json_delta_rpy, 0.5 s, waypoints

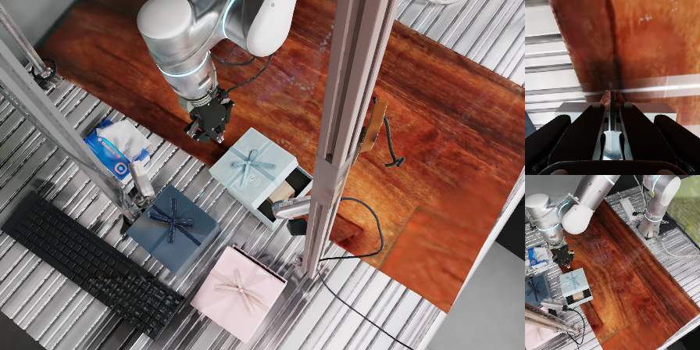R 650 41 81, 2 21 -98, -100 9 0, 0. Camera 986 424 1370, -24 -18 -95, -60 80 0

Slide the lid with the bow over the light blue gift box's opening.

{"arm": {"position": {"x": -2.2, "y": 5.4, "z": -33.0}, "rotation": {"roll": 0.2, "pitch": 0.5, "yaw": -0.5}}}
